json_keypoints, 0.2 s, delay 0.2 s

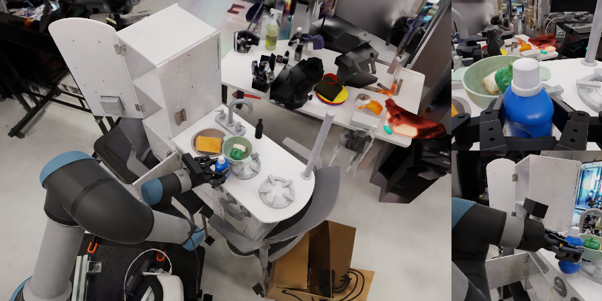R 633 -241 359, 71 -63 -31, -66 -75 0, 41. Camera 47 -404 1304, 56 14 -81, 24 -97 -1
{"arm": {"points": [547.1, -165.6, 395.6, 653.0, -218.1, 358.7, 612.3, -264.1, 358.4]}}

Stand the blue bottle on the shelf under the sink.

{"arm": {"points": [539.7, -143.0, 402.1, 631.6, -208.8, 360.2, 617.2, -224.9, 359.7]}}
